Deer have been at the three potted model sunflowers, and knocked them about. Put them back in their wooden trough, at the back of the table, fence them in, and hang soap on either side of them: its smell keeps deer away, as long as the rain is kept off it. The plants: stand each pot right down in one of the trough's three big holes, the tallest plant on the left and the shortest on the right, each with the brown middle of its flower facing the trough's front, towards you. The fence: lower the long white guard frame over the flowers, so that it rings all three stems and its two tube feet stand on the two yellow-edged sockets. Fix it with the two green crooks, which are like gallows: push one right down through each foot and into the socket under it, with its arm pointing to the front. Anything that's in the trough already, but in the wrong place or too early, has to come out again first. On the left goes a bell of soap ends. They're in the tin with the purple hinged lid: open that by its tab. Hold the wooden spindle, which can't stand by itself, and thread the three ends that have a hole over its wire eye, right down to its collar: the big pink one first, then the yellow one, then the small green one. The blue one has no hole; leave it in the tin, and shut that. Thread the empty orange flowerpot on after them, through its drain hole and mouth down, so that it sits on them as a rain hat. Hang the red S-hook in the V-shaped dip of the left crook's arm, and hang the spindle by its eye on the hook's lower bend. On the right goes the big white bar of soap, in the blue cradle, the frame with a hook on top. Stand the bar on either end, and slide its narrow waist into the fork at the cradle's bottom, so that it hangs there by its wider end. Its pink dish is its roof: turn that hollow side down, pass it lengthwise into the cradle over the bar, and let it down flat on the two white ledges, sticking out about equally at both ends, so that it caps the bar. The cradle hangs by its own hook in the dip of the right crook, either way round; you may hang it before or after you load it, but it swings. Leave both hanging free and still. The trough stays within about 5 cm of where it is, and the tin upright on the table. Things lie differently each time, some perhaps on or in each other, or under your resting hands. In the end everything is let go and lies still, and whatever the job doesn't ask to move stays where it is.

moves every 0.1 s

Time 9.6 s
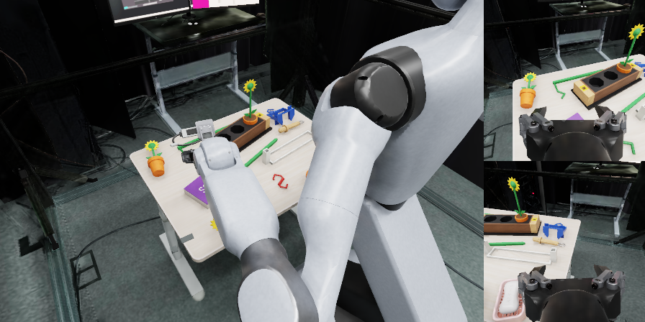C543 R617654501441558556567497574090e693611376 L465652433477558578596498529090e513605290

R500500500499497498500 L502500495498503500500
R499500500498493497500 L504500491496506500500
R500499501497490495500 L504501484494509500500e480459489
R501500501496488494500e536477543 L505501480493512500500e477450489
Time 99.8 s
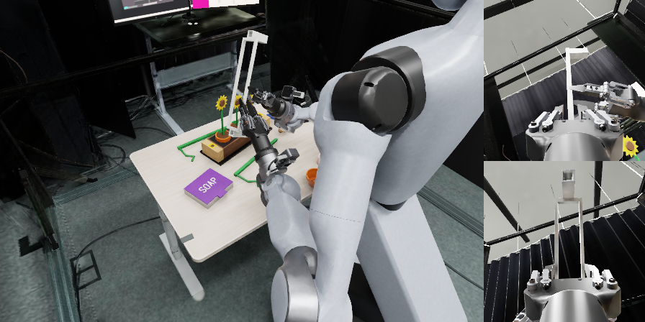C543 R496608457436434460433522571056e628635470 L497615451467454582571545554027e527626302

L501498501
hold
hold
L501500500500501499473
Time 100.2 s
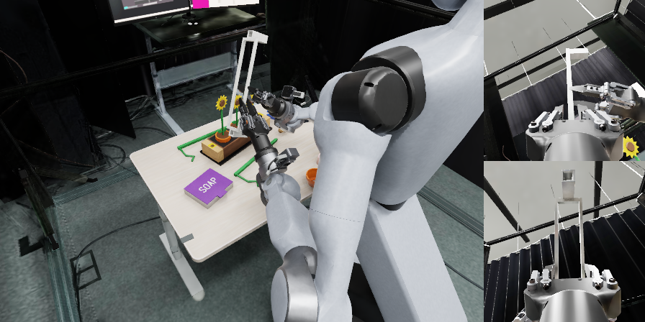C543 R496608457436434460433522571056e628635470 L497615451467453582571545554027e526627302

L501500500500501499473
L501499500500500500484
L501499500500500500491
L501499500500500500491
L501500500500500500491
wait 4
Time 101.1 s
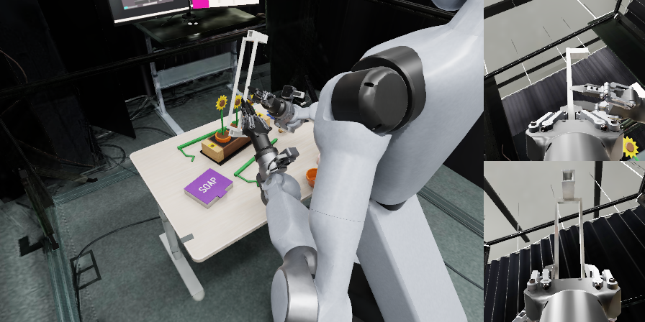C543 R496608457436434460433522571056e628635470 L497615451466454582571545554010e527627302

R500501500500500500516
R500501500500500500516
R500501500500500500514
R500501500500500500505
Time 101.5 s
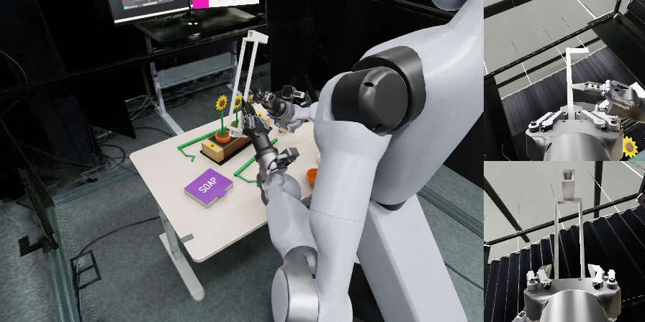C543 R496608457436434460433522571070e628635470 L497615451466454582571545554010e527627302

hold
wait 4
R507507505
R514514509
R520520516501502498500
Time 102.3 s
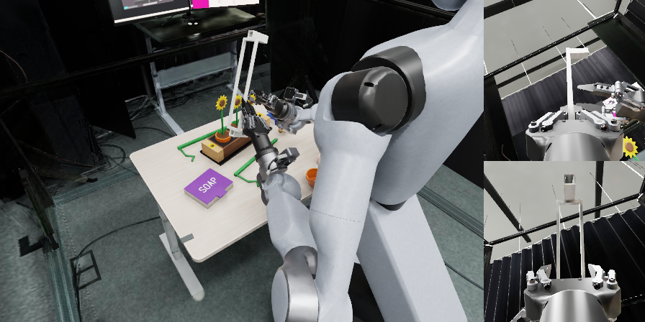C543 R500612459437434460433522571070e630635470 L497615451466454582571545554010e527627302

R524521518502502496500
R524517516502502496500
R525512515503503495500 L499501504498500503491
R528510515504504493500 L498503509497501505491
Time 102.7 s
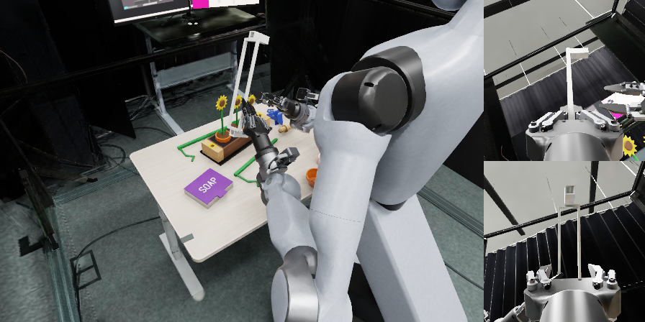C543 R510619466430441460438523575070e642633472 L498616452468455583571547553010e526627302

R530510516505505491500e546488503 L496503511496500506491
R520505508503502494500e530493500 L496502507497500504491
R520504508503502494500 L496502510497500505491
R525507512505504492500 L494504516495500508491
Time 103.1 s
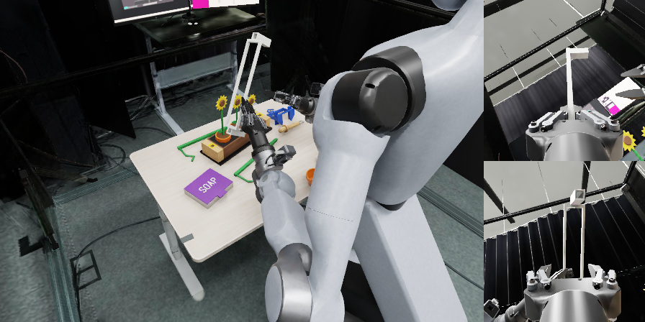C543 R519623471422451461445525579070e656628473 L497617456472457586567555550010e524628304

R532511517506505491500 L493505519493500510491
R520505508503503494500 L495503512496500507491
R519505508503503494500 L495503512496500507491
R525508511505503492500 L495506517494500509491
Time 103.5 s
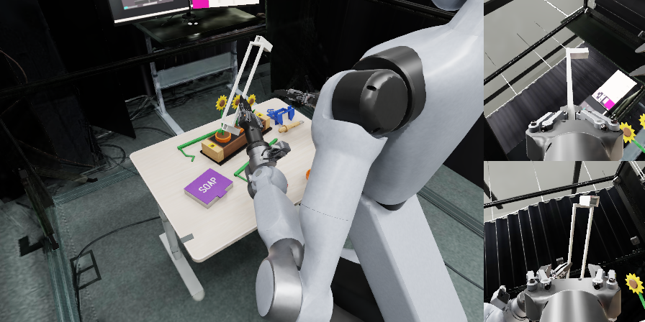C543 R529626476415462463452526584070e669621474 L496620463477461589560566545010e520629307

R531511517506505490500e536478495 L494505519493501510491
R520505509503503494500e523488494 L495503512496501506491
R520505508503503494500 L495503512496500506491
R525508512505504492500 L496506517494500509491
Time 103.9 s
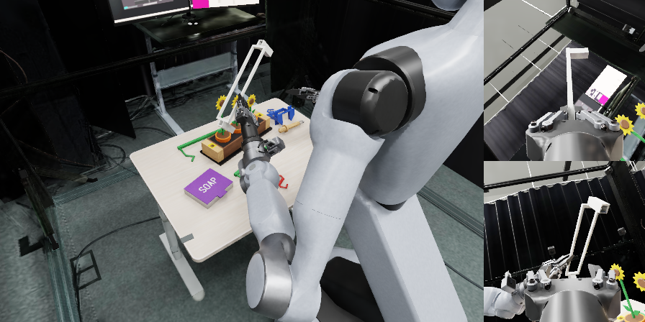C543 R539630482409474466460526588070e680613473 L494622469482466592553576538010e516630311

R531510517506505490500 L495505520494500510491
R519506508503503494500 L495503513496500506491
R519506508503502494500 L496503512496501506491
R525509512504504492500 L496505516494501509491
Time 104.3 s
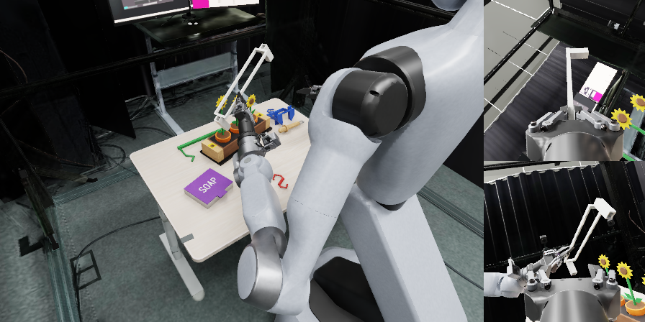C543 R549633487405486471468524592070e689603472 L494624475486471595544584532010e512631315

R531511518506505490500e525472492 L494505519493500510491
R519506508504502494500e515484493 L495503513496500507491
R519506509503503494500 L496502513496500507491
R525509512504504491500 L495506517494500509491
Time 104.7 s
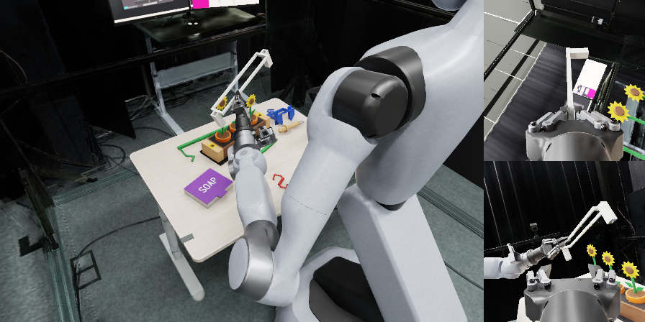C543 R559637493403499475476522595070e696594470 L492626481489478597534591525010e508631319

R531511517506505490500 L494504519494501510491
R519506509504503494500 L495503512496501506491
R519507508504503494500 L495503512496500506491
R525509512505504492500 L496506517494500509491
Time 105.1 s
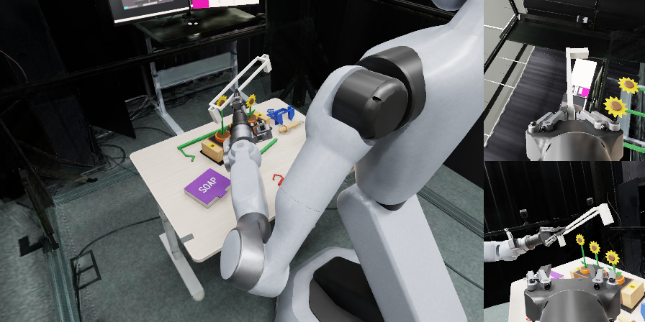C543 R569641498402511482484517597070e701583468 L491628487493484598524596517010e503631323

R531511516505505490500 L494504520493500510491
R519507508503503493500 L494502513496500506491
R519508508503503493500 L495502512497500506491
R525510512504504492500 L495506516494500509491
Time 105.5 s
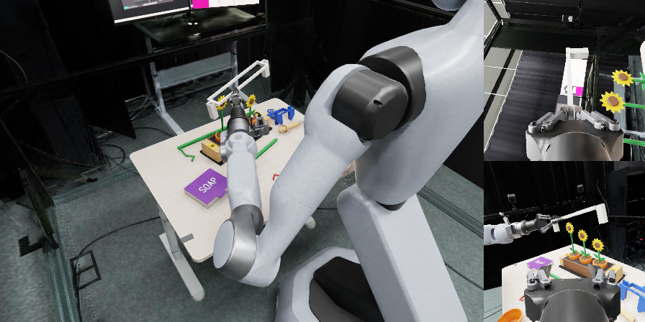C543 R579644504403523489491513599070e704572467 L490631494494491599513599509010e500631328

R531511516506504490500 L494504519493500510491
R520508508504502494500 L495501512496500506491
R519507508503503494500 L496501509498500504491
R523510511503504492500 L496504508497500504491
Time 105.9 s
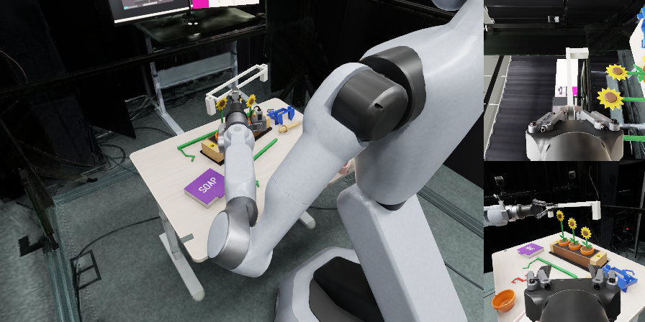C543 R588648509406533495498508600070e705563466 L489632499496497600504600503010e497631333

R523508512504503492500 L495502508497500504491
R518507508503503494500 L496500507498500504491
R512505504502502496500 L496500505499500503491
R510504502502501497500 L497500503
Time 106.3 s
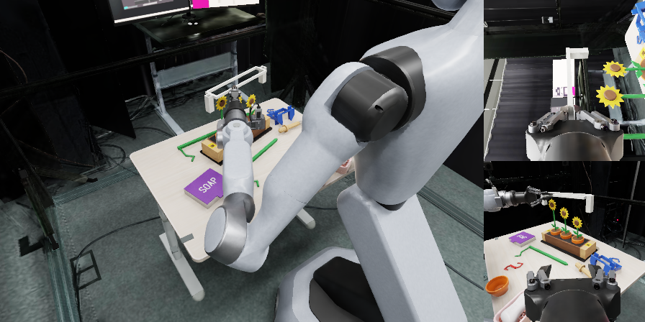C543 R595650513409540500502503600070e706557465 L489633501496500600500600500010e495631335

R509504503501501497500 L498500501
R508504503501501497500
R507503503
R507503503501501498500
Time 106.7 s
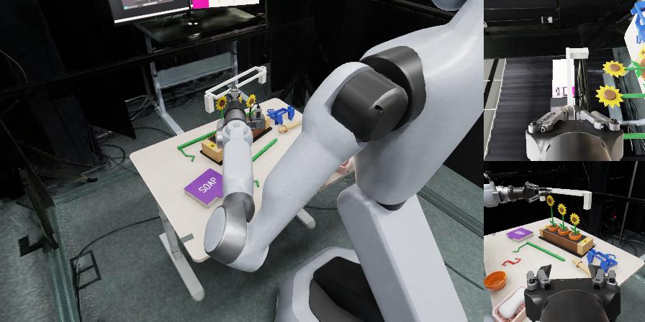C543 R598651514410543502503502600070e705554464 L489633501496500600500600500010e495631335

R507503503501501498500e497491502
R506503503501501498500e497491502
R505502503501501498500
R504501502
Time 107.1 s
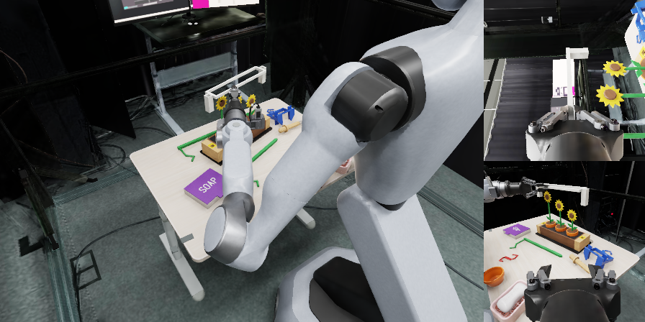C543 R600652515411545504505500600070e705552465 L488633501496500600500600500010e495631335

hold
hold
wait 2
L499511500
L499522500
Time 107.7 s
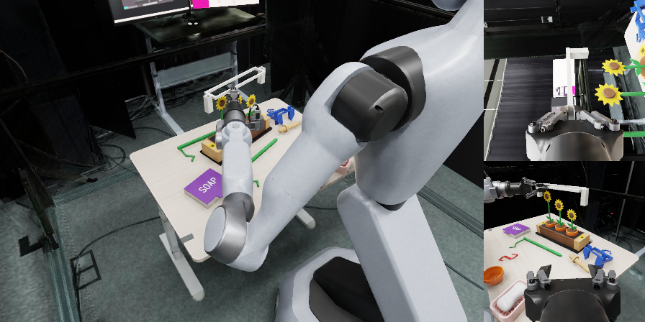C543 R601652515411545504505500600070e705552465 L488635501496499600499600501010e495631335

L500531500
L500534500
L500535500
L500536500
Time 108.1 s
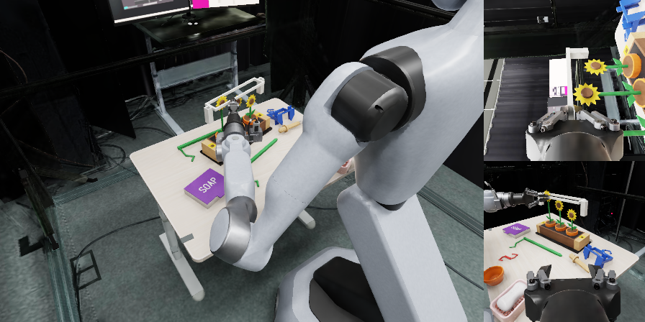C543 R601652515411545504505500600070e705552465 L487647501496499600499600501010e498633337

L501536499
L500535499
L501522500
L501519500
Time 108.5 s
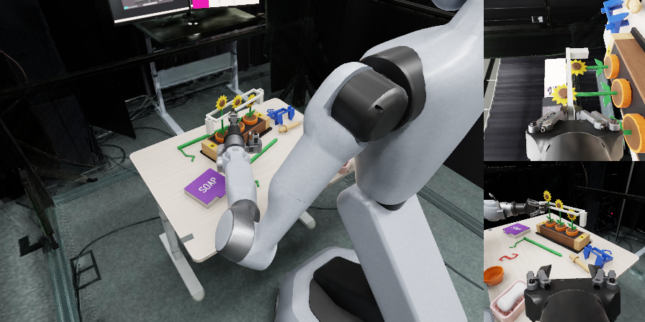C543 R601652515411545504505500600070e705552465 L487658501496500600499600500010e500636339

L501517500
L502520500
L501513501
L501510501
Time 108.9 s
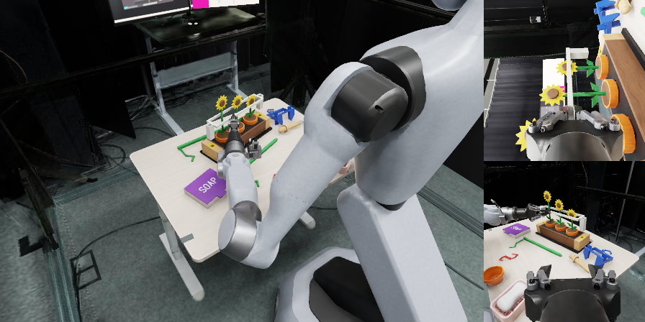C543 R601652515411545504505500600070e705552465 L487664501496500600500600500010e502637340

L501508501
L502509501
L502507501
L502507500
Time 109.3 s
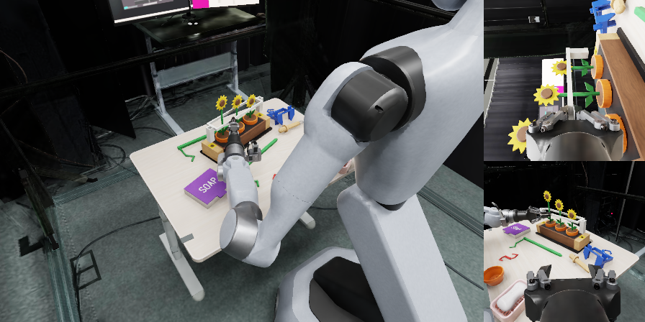C543 R601652515411545504505500600070e705552465 L487667501496500600500600500010e502637341

L502507500
L502507501
L502503501
L502500501
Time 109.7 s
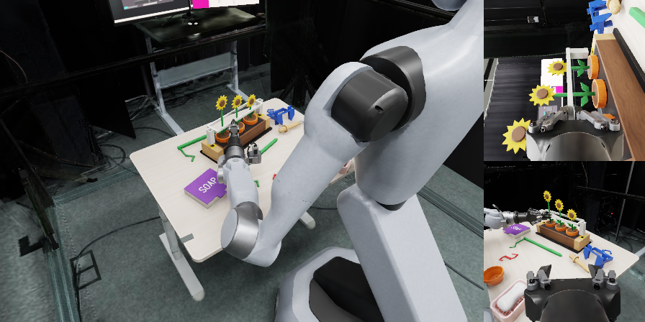C543 R601652515411545504505500600070e705552465 L487670501496500600500600500010e503638342

L502499501
L502499501
L502499501
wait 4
L500503500
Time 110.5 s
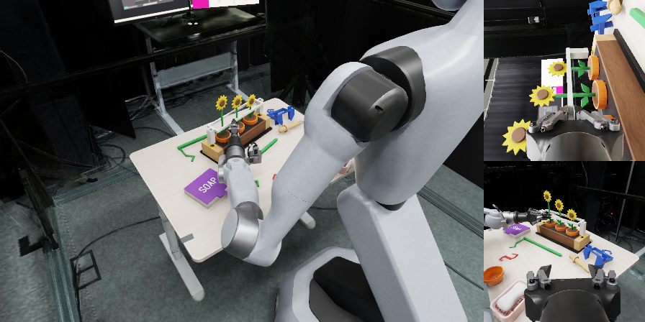C543 R601652515411545504505500600070e705552465 L487669501496500600500600500010e503638342

L500506500500500499491
L500507500
L500507500
L500507500
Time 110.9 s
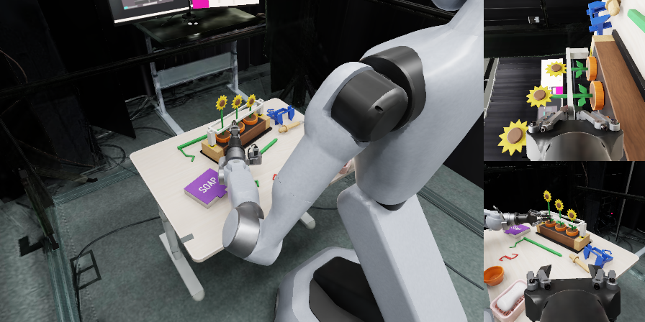C543 R601652515411545504505500600070e705552465 L488671501496499600501600501010e504639343

L500508500
L499505500
L499502499
hold
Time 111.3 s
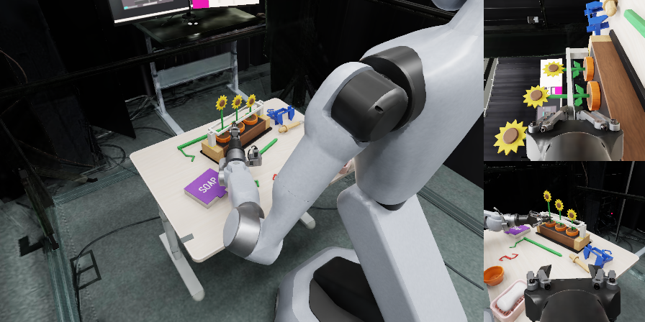C543 R601652515411545504505500600070e705552465 L488673501496500600501600500010e504639343

hold
R487504497500501500460 L499501499500500500516
R474509494500502501460 L499501499500500500516
R465509489500501503460 L499501499499500500513
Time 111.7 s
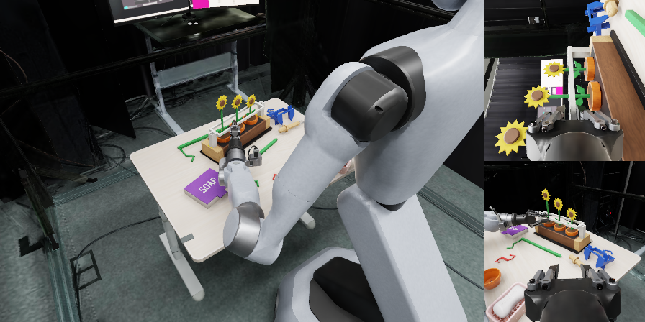C543 R596654515411546506506500600041e705555465 L488672501496499600501600501022e504639343

R465509490500501503476 L499502499
R465508491500501503488 L499502499
R476505494500501502495 L498503499
R476505495500501502500 L499503492
